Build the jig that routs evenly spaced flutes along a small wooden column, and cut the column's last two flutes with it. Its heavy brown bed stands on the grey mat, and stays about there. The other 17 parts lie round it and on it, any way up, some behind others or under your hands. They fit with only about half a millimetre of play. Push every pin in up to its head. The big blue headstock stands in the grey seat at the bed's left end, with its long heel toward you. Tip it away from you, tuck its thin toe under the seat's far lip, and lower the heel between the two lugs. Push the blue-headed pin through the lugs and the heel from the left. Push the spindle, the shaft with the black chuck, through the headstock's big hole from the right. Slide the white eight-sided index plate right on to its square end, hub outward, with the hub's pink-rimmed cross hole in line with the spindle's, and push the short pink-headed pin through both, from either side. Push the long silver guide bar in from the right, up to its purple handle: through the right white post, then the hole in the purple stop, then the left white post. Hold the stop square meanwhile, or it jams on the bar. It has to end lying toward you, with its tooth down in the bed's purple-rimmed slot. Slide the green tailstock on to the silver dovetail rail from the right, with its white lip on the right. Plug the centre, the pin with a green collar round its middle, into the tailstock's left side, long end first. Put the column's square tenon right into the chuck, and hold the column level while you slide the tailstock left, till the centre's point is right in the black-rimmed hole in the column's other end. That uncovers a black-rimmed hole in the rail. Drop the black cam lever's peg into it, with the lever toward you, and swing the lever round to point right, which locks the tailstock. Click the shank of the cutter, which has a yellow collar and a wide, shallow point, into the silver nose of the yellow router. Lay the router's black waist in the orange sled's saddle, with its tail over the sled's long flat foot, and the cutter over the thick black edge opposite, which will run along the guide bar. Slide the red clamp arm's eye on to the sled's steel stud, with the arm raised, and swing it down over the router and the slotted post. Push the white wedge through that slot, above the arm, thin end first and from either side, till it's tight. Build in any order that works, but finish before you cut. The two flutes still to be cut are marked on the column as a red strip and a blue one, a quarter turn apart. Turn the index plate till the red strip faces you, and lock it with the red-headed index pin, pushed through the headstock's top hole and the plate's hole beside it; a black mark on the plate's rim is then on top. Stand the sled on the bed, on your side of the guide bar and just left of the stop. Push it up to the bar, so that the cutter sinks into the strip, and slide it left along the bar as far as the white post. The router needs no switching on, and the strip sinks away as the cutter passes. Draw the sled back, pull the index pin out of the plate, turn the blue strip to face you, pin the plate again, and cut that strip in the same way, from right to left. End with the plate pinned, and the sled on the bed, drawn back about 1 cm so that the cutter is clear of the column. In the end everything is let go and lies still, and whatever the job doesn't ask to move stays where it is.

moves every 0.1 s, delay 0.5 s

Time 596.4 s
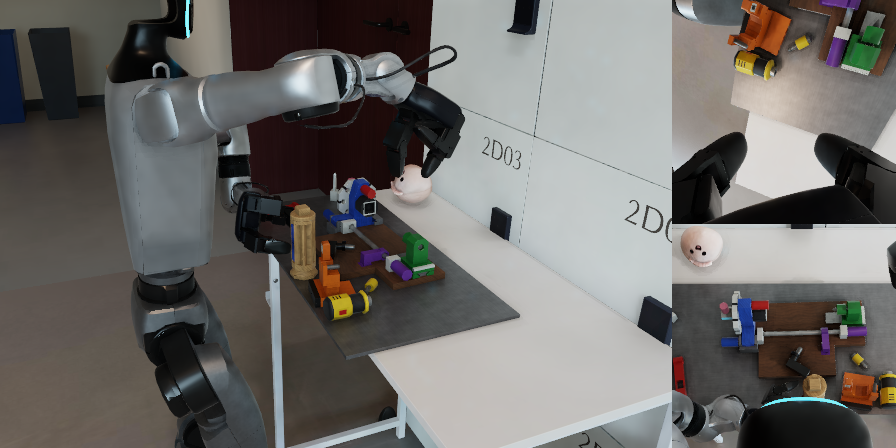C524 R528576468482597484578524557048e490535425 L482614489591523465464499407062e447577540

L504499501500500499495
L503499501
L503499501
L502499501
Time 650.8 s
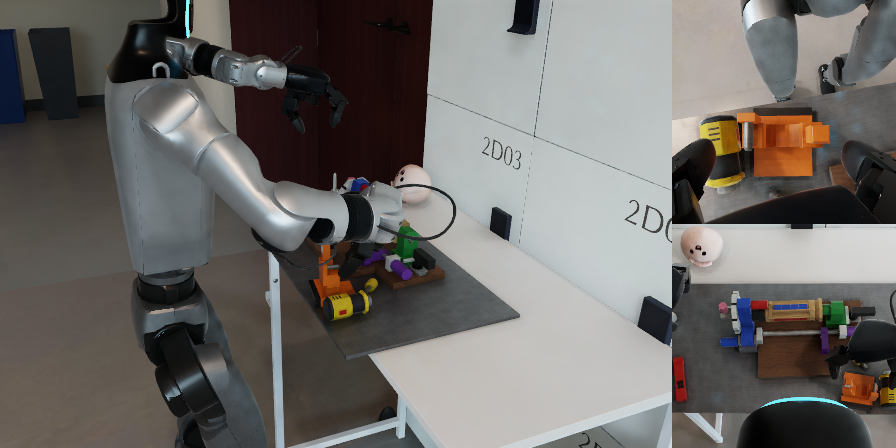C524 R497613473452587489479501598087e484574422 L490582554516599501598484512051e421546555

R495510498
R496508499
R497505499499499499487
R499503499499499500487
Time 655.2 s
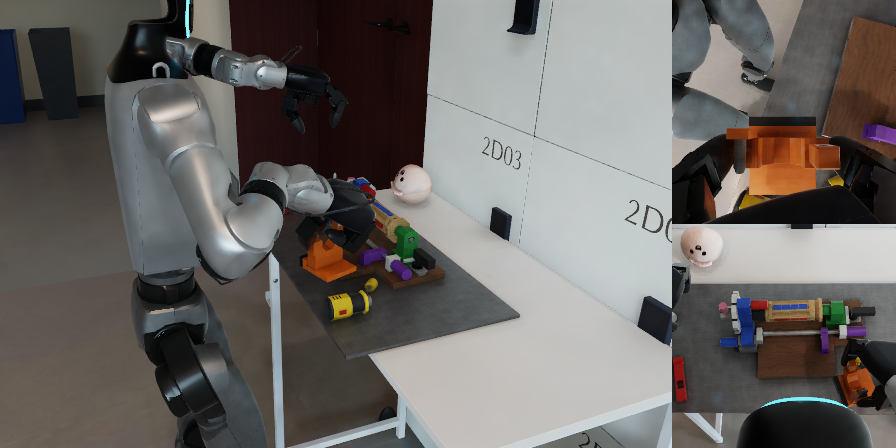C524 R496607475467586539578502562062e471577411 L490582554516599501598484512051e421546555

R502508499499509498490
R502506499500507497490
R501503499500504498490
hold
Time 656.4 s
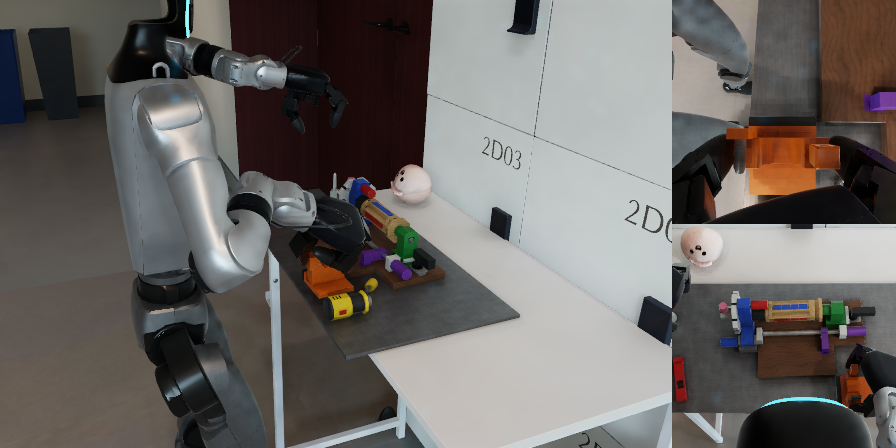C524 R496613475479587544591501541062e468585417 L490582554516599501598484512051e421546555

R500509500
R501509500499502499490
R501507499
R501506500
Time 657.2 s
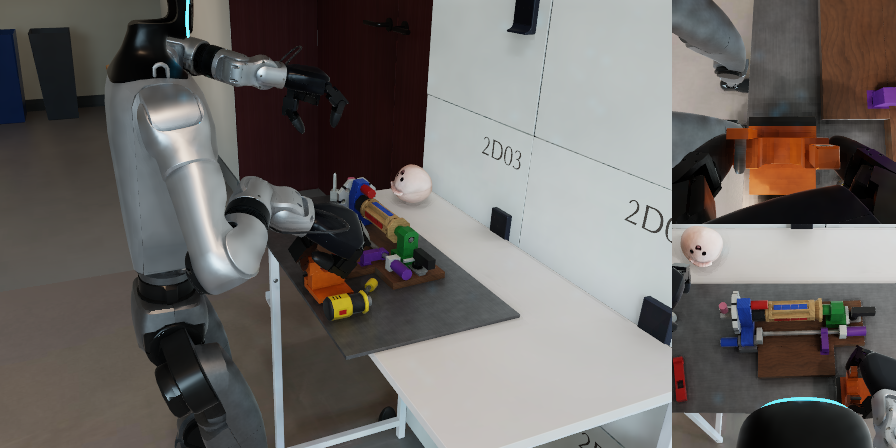C524 R496616475480588544592501540062e466586417 L490582554516599501598484512051e421546555

hold
hold
R500500500500500501530
R500500500500500501530
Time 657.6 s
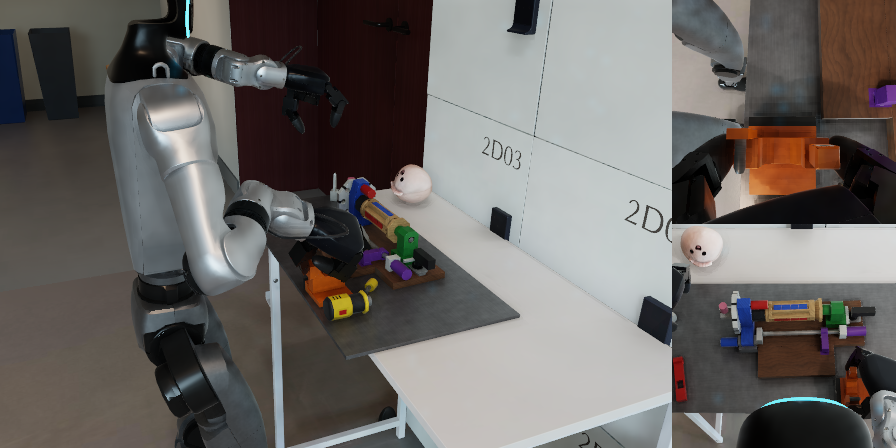C524 R496617475481588544592501540062e466587417 L490582554516599501598484512051e421546555

R500500500500500501527
R499501500500500501517
R499501500500500501512
R500501500500500500509
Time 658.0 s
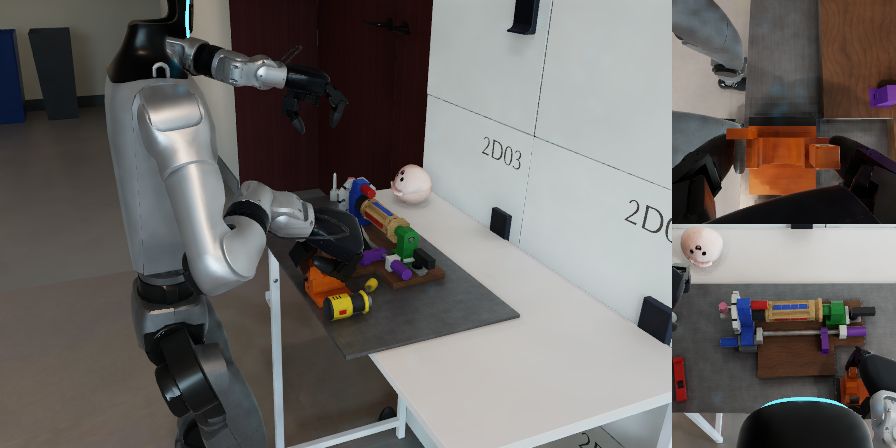C524 R496617475481588544592500540062e466587417 L490582554516599501598484512051e421546555

R500501500500500500507
R500500500500500500506
R500500500500500500505
R500500500500500500505
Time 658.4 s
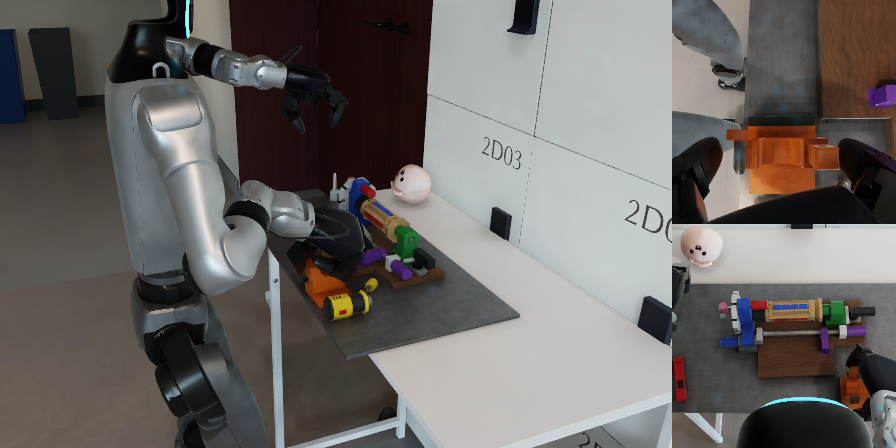C524 R496617475481588544592501539081e466587417 L490582554516599501598484512051e421546555

R501493496500500500505
R503487493500500500505
R504481491500500500505
R504480492500500500505
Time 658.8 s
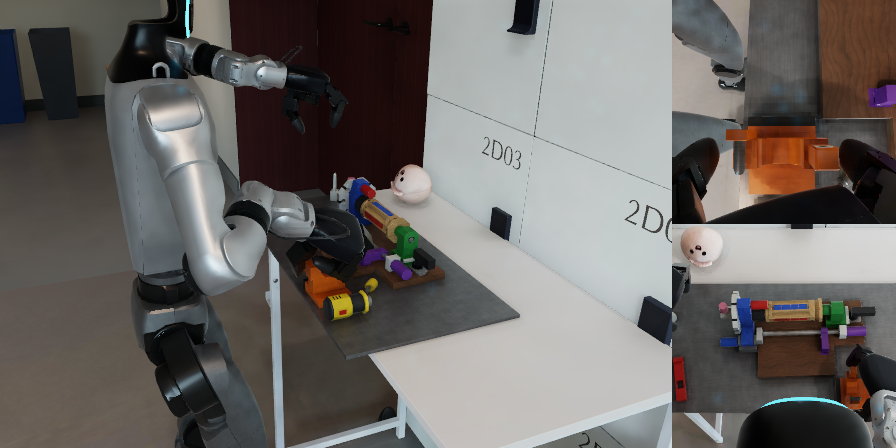C524 R496617475481588544592501540083e466587417 L490582554516599501598484512051e421546555

R502486495500500500505
R501493498501500500505
R500498500501500500505
R501499500500500500505
R501499500500500500505
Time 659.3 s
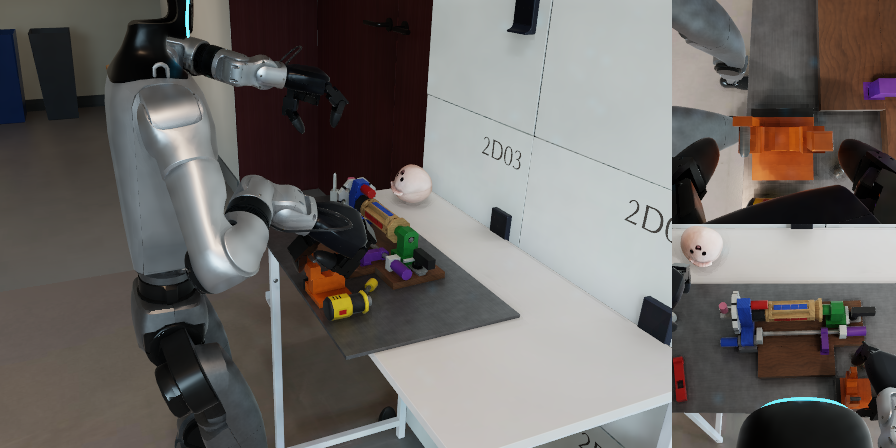C524 R497613473480588543592501540083e467585416 L490582554516599501598484512051e421546555

R500499499500500500505
R500500499500500500505
hold
hold
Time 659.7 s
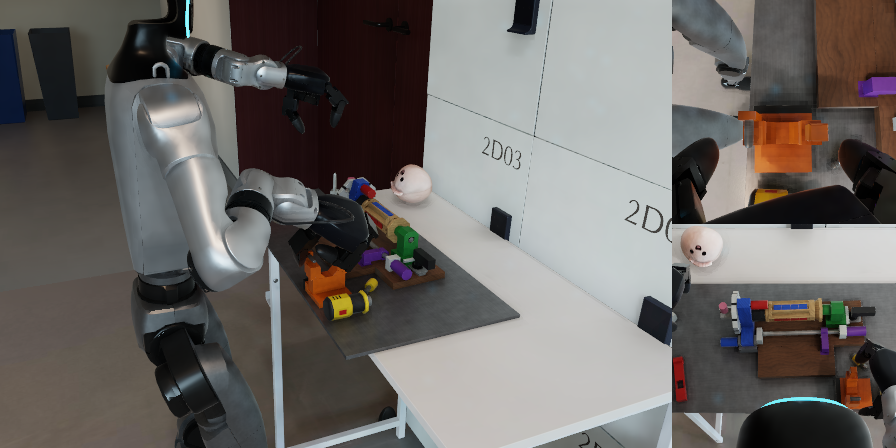C524 R498611472480588544592501539083e468583415 L490582554516599501598484512051e421546555

hold
hold
R501495501499493497500
R501490502498485495500
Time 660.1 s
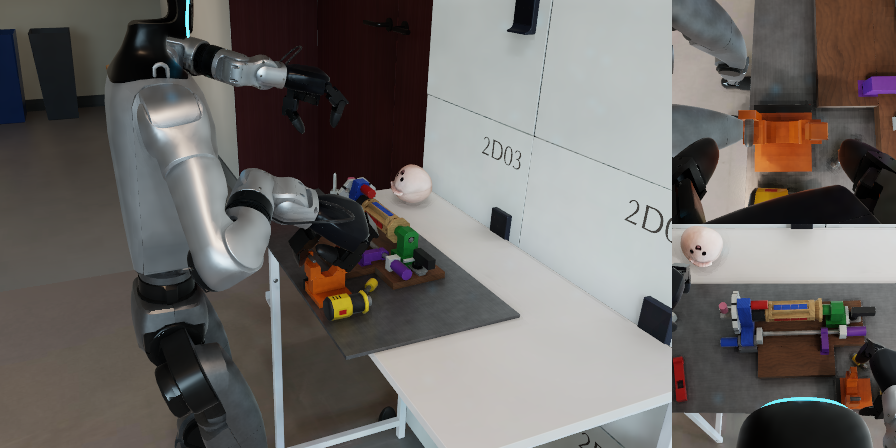C524 R498611472480588544592501539084e468583414 L490582554516599501598484512051e421546555

R501486503497480493495
R500485506498478493495
R500486506498478493492
R500488506499478493494
R501491504498478493491
R502493504498478493493
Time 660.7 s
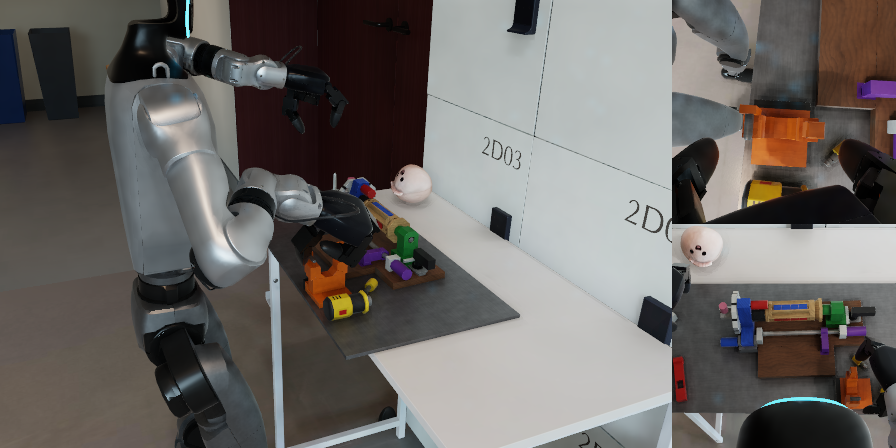C524 R498609472480590539588499548084e469580412 L490582554516599501598484512051e421546555

R502495504498479493490
R502497505498479493492
R503498504498479493490
R503500503498479492493
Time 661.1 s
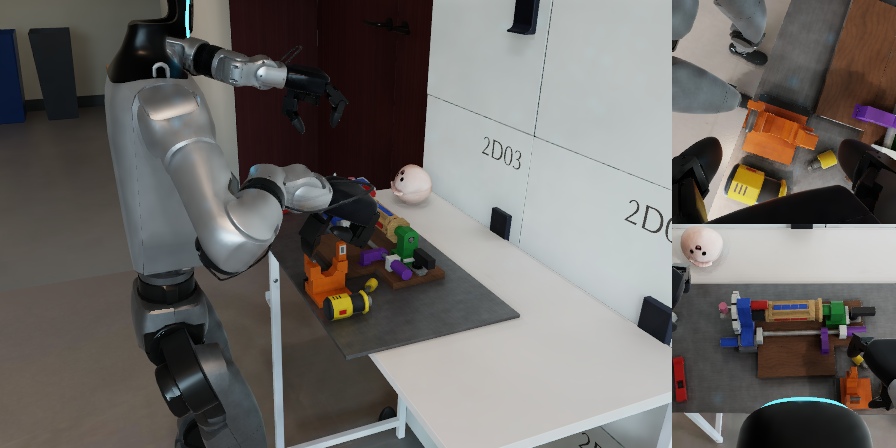C524 R498604473478593530569493572079e472572408 L490582554516599501598484512051e421546555

R502502502497479493490
R502501502497478492493
R503501502497478492490
R503501501497479492493
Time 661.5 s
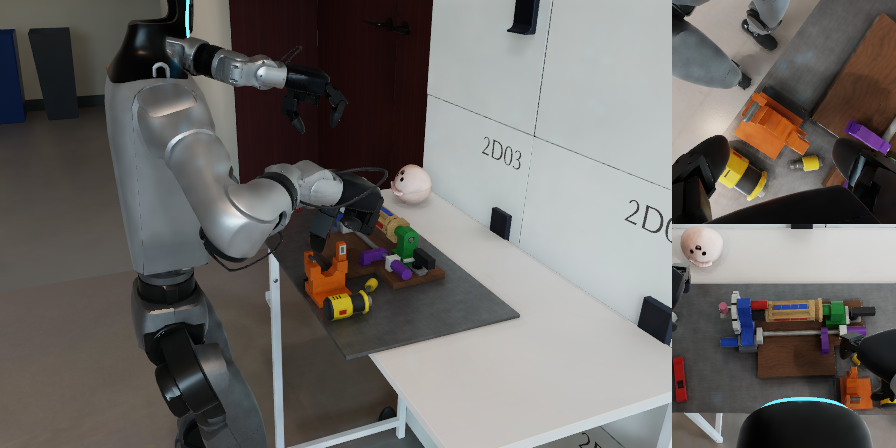C524 R498603475479595523550491586070e473568407 L490582554516599501598484512051e421546555

R503502501497479492490
R503502501497479492493
R503502502497479493495
R503502502497479493500
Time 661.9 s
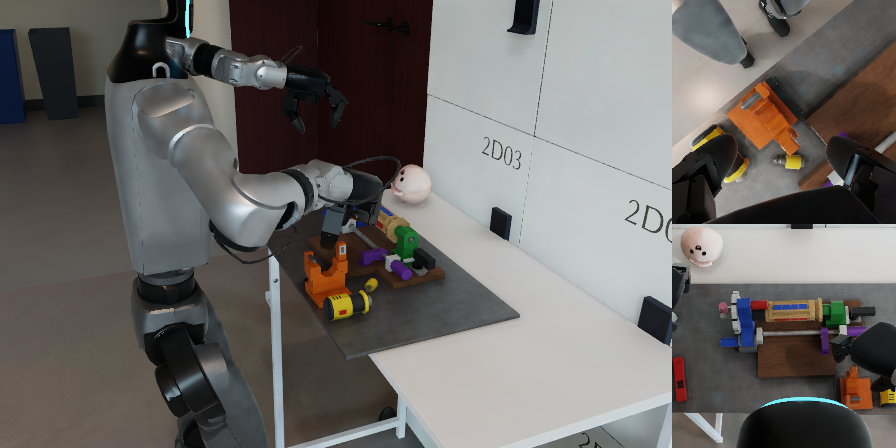C524 R499603476483598514522490597060e476565408 L490582554516599501598484512051e421546555

R503503502497480493500
R503504501497480493500
R503503502497480493500
R503503501497479493500
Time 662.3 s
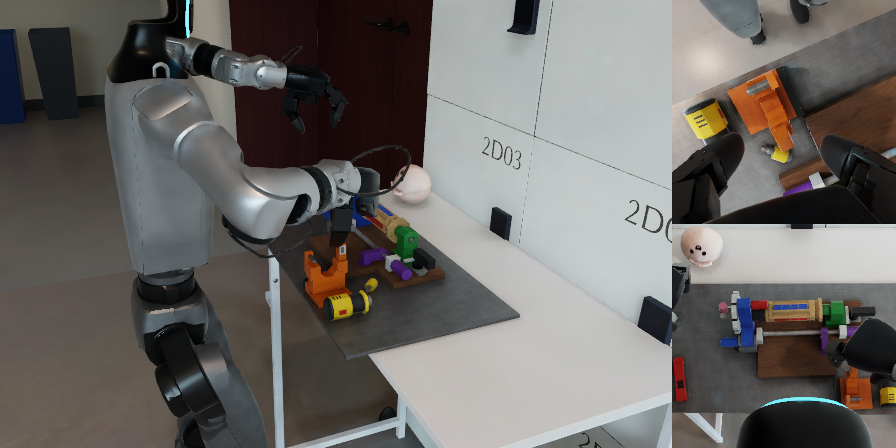C524 R499603477490599508499492600053e479564410 L490582554516599501598484512051e421546555

R502502501498487496500
R502501499499494499500
R502499500
R503498501
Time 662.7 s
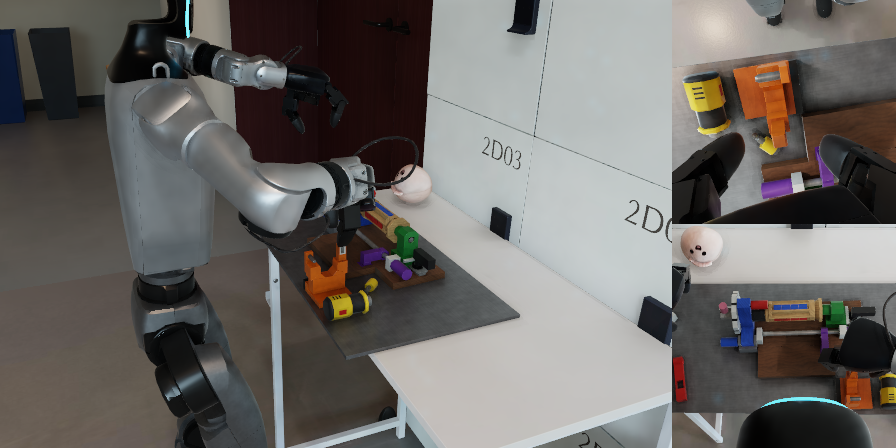C524 R499604478499600502469498595052e483564414 L490582554516599501598484512051e421546555

R503498502
R503497502
R502497502
R501498502
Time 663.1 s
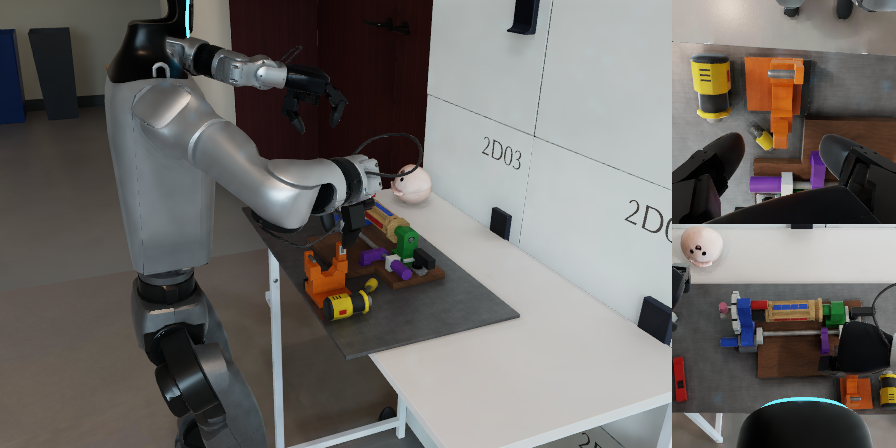C524 R499605477502600499458502591052e485564416 L490582554516599501598484512051e421546555

R501498501
hold
R501507501
R501515500500501499500
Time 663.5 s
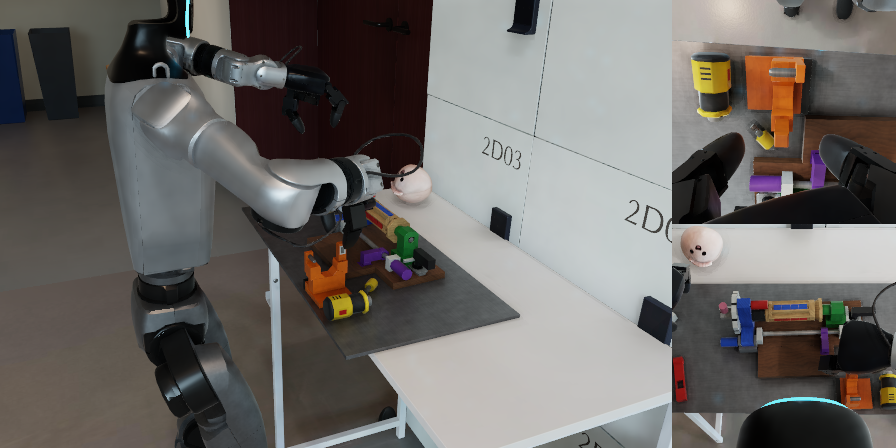C524 R499605478502600499458501591052e485564416 L490582554516599501598484512051e421546555

R501523499
R501523497
R500518498
R500516497499501500500
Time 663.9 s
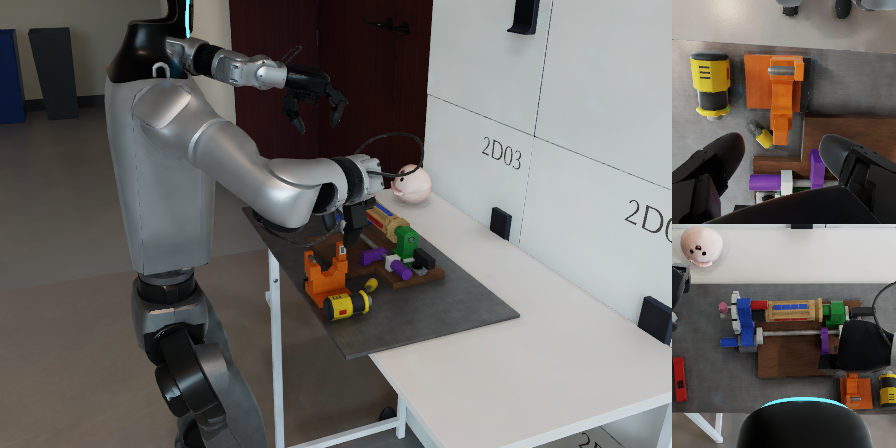C524 R499605478501600501458500591052e485564416 L490582554516599501598484512051e421546555

R500514497
R500513497
R500510497
R499511497
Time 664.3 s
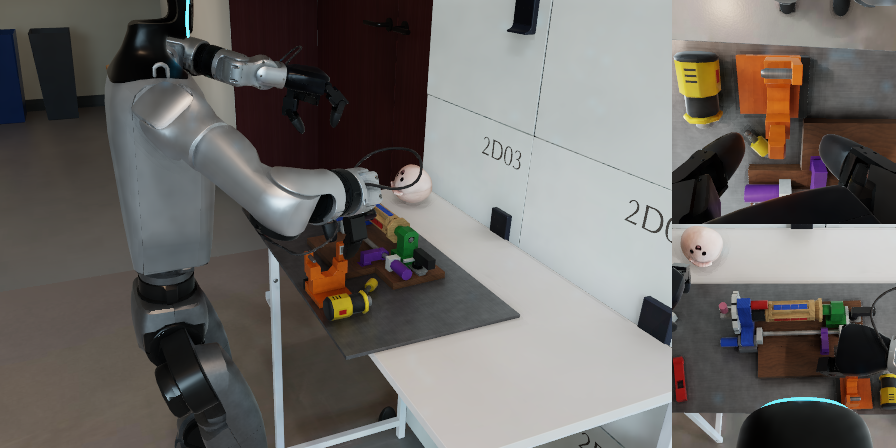C524 R500610478502600501459500591052e485567417 L490582554516599501598484512051e421546555

R499511497
R499512497
R499510497
R498507497498499499481
